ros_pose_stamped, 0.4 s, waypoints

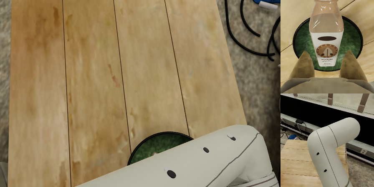R 628 -72 84, -15 13 -98, -66 -75 0, 93. Camera 520 -122 792, 9 34 -93, 96 -27 0
pose: {position: {x: 0.6278, y: -0.0718, z: 0.0843}, orientation: {x: -0.931, y: 0.352, z: 0.093, w: 0.033}}
gripper: {position: 0.0931}

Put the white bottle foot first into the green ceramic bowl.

pose: {position: {x: 0.6153, y: -0.0595, z: 0.1640}, orientation: {x: -0.931, y: 0.352, z: 0.092, w: 0.032}}
gripper: {position: 0.0929}
